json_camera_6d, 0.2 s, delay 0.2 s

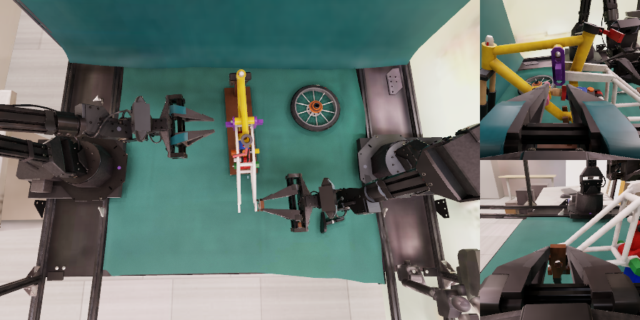R 71 118 654, -100 6 -2, -6 -97 22, 19. L -74 -84 598, 100 -6 0, 6 100 -8, 21. Camera 793, 2 -22 -97
{"right": {"position": [0.071, 0.118, 0.654], "rotation": [0.008, -0.225, -0.974, -0.061, -0.973, 0.225], "gripper": 0.019}, "left": {"position": [-0.074, -0.084, 0.598], "rotation": [0.000, -0.081, -0.997, 0.057, 0.995, -0.081], "gripper": 0.021}}

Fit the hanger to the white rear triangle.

{"right": {"position": [0.068, 0.119, 0.655], "rotation": [0.004, -0.213, -0.977, -0.064, -0.975, 0.212], "gripper": 0.000}, "left": {"position": [-0.074, -0.084, 0.598], "rotation": [0.000, -0.081, -0.997, 0.055, 0.995, -0.081], "gripper": 0.021}}
